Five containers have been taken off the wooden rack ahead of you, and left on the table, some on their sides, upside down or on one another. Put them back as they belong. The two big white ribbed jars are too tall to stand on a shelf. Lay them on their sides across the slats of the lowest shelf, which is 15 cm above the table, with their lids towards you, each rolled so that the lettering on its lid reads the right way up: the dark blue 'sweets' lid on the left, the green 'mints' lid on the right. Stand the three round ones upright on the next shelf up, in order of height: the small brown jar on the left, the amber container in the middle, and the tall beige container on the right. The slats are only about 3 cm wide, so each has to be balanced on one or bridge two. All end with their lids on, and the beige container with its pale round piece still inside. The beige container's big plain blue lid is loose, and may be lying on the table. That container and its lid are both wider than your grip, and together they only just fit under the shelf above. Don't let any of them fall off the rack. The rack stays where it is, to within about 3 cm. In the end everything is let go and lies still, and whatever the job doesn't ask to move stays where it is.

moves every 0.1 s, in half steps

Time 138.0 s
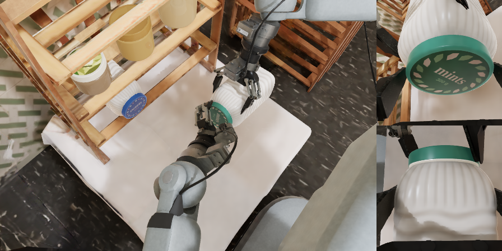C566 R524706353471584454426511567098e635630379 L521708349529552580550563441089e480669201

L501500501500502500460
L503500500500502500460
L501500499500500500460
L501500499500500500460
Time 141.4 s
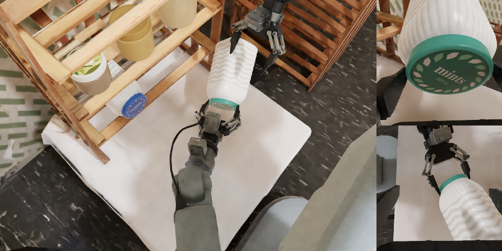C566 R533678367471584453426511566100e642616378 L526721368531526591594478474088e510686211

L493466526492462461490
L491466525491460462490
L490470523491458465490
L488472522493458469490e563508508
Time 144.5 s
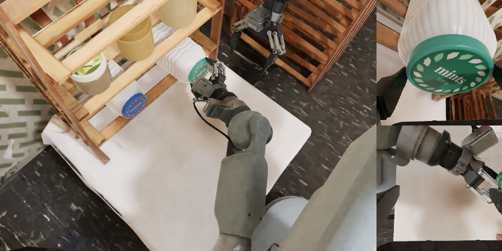C566 R533678367471584453426511566100e642613379 L504711392465542584548431554088e516687239

L443502551
L446504548
L464510534e450472538
L477508522
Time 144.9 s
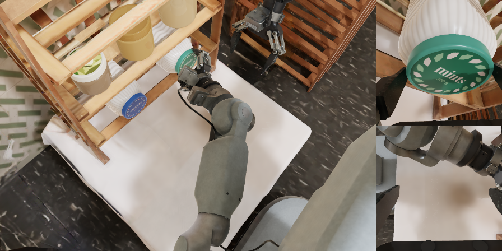C566 R533678367471584453426511566100e642613379 L495712400465541584549432554088e505682247

L492516509
L497522500
L501514501e486492506
L501504501e486492506
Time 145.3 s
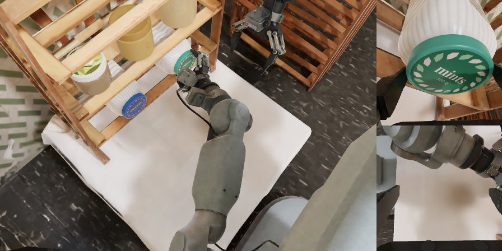C566 R533678367471584453426511566100e642613379 L494714401465541584549432554088e503680249

hold
hold
L500502500500500497514
L500502500500500497513
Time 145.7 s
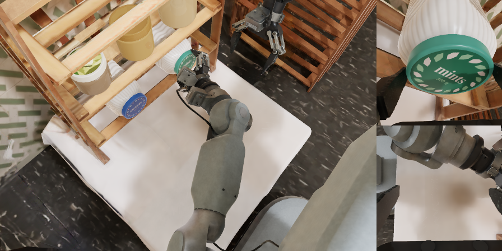C566 R533678367471584453426511566100e642613379 L494715401465542584549432554092e502680249

L499500499500500500511
hold
hold
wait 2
L518500484
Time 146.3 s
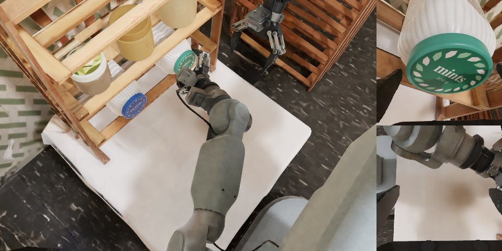C566 R533678367471584453426511566100e642613379 L494714401465541584549432554100e502680248

L534502466
L548504459
L548502462
L529500480e490498491
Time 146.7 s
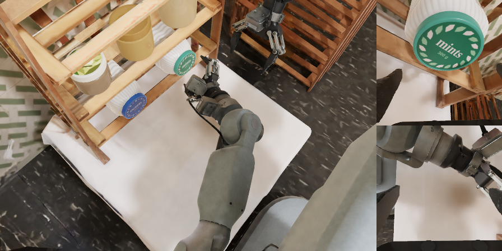C566 R533678367471584453426511566100e642613379 L501715394465542584549432555100e503682243

L512502492e486494501
hold
hold
hold
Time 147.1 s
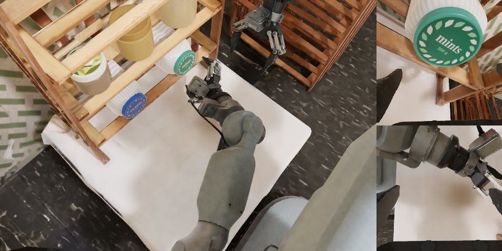C566 R533678367471584453426511566100e642613379 L502715393465542584549432554100e501682243

hold
hold
hold
hold
